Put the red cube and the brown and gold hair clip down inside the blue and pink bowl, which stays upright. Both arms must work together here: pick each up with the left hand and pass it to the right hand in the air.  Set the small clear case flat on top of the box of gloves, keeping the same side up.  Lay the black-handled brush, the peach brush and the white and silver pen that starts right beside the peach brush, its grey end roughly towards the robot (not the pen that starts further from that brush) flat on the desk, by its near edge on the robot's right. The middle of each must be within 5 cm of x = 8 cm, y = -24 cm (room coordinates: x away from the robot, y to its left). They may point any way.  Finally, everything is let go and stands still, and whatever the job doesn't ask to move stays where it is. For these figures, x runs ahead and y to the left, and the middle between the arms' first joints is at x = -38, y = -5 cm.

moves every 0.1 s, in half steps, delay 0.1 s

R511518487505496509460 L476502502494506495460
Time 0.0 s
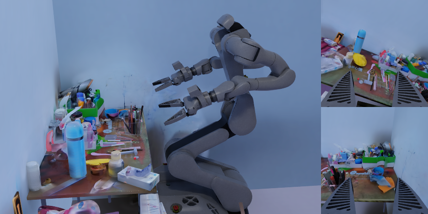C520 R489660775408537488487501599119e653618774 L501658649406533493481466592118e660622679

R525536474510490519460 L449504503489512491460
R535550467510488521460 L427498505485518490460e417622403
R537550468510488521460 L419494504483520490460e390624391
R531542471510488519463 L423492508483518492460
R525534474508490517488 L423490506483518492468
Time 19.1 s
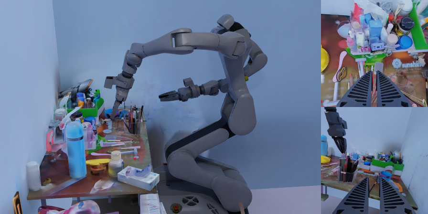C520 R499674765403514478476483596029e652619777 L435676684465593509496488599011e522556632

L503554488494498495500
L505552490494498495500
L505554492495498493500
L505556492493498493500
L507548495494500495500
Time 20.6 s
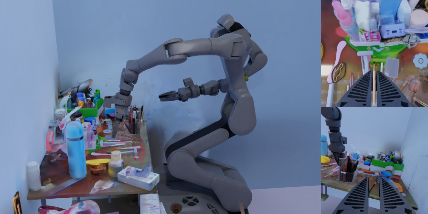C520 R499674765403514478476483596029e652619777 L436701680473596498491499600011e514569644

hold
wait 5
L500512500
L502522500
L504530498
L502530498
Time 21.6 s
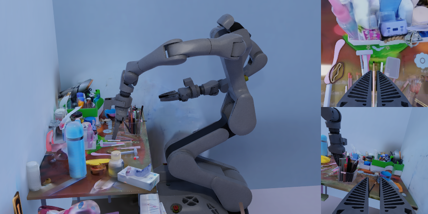C520 R499674765403514478476483596029e652619777 L436703680473596499491499600011e514570645

L502524498
L502518498
L502512498
L500508498
L500506500
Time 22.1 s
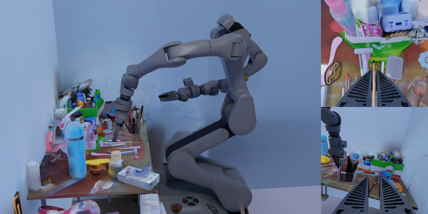C520 R499674765403514478476483596029e652619777 L436707680473596499491499600011e513573646

L502506498
L502504498
hold
L502502498500500498489
L502502498500500498489
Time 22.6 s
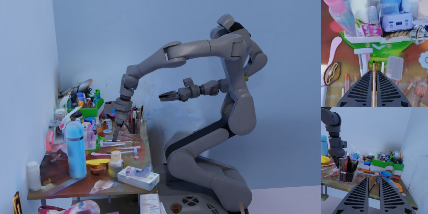C520 R499674765403514478476483596029e652619777 L436708680473596498491499600007e513573646

L504502502
L504502504
L504502502
L504500502
hold
L504488502
L502474502
L498446500
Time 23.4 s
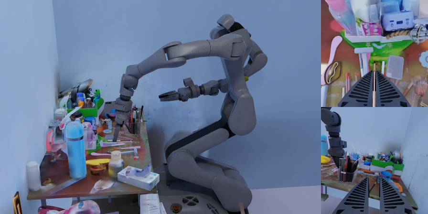C520 R499674765403514478476483596029e652619777 L437707680474597499491499600004e513573646

L494426499
L492446499
L492476497
L498494498
L498496498
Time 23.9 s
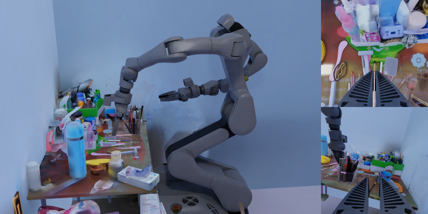C520 R499674765403514478476483596029e652619777 L436698680474597499491499600004e514567644

L498496498
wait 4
L504476504502504502497
L509450509504510502497
L511418509508516505497
L513398511511520507497
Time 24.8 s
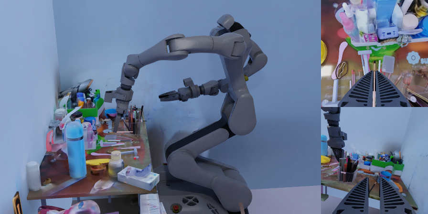C520 R499674765403514478476483596029e652619777 L438691681473596502496497600004e517563640

L513386513511522509497
L513384513511522509497
L515392532511520509497
L515400548509518507497e531468471
L514432562508514505497e513484493
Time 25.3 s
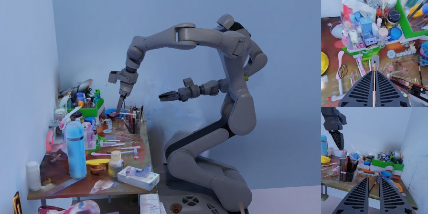C520 R499674765403514478476483596029e652619777 L443665688469594517515487598004e526550629

L514466562504508502497
L513478568504506502497
L507482575504506502497
L505494575
L502500577
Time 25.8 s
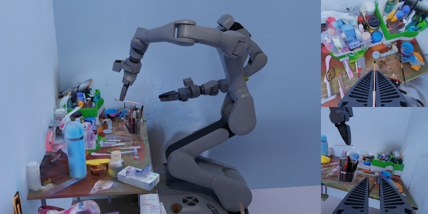C520 R499674765403514478476483596029e652619777 L446656704469592523522484596004e526546632

L501504548
L501504548
L502502560502500500497
L504502577
L501504546
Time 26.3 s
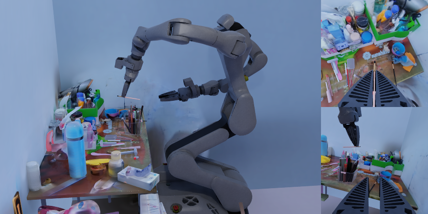C520 R499674765403514478476483596029e652619777 L447656719469592524523483596004e522546641

L503502549500502502497
L502502562
L506502579
L503504549
L503510549
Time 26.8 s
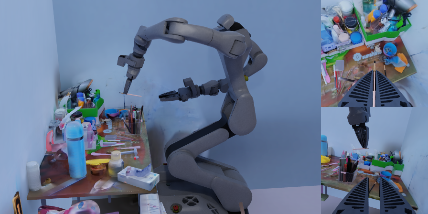C520 R499674765403514478476483596029e652619777 L449656733468592524524483596003e519547651

L502518559
L509522575
L510540563496498498497
L509556553494496497497
L509564547494496497497
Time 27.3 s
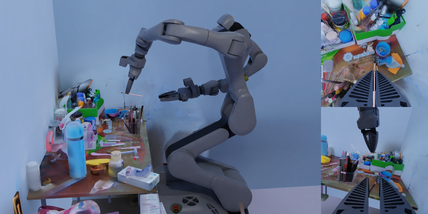C520 R499674765403514478476483596029e652619777 L450661747469592522523485596003e516551663

L511574529492494495497
L511578515490494495497
L509580511488494495497
L505552509494496497497
L507552507494496497497e495542526
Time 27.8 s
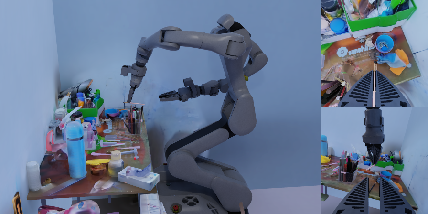C520 R499674765403514478476483596029e652619777 L452678753471595514518491598003e514561677

L504566500492494497497
L510580505490494495497
L508554503492496497497
L508552505494498499497
L504566500492496499497
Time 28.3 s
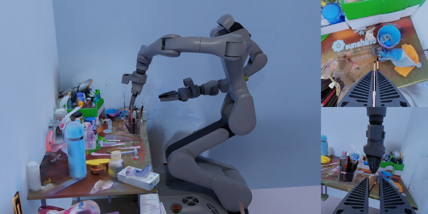C520 R499674765403514478476483596029e652619777 L453691754473596507514496599003e515571685

L504550500494496497497e506548525
L506540505e503542512
L506548501
L506552501
L502548498
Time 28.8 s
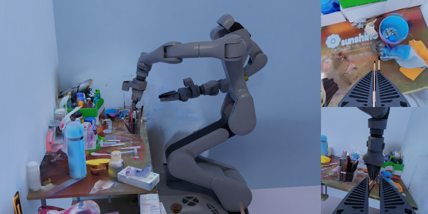C520 R499674765403514478476483596029e652619777 L453702754474596504512499599003e516580690

L502530500498500500514
L502514500498500500508
L500506500500500500506
L498504496
L498504496
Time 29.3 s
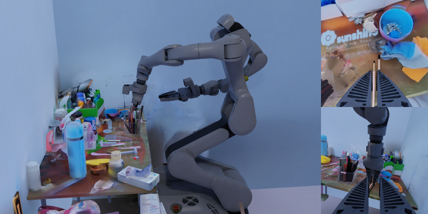C520 R499674765403514478476483596029e652619777 L454707754474597504512499599011e517583693

hold
L498474498
L496446500
L488414499504502502500
L484400496508504503500
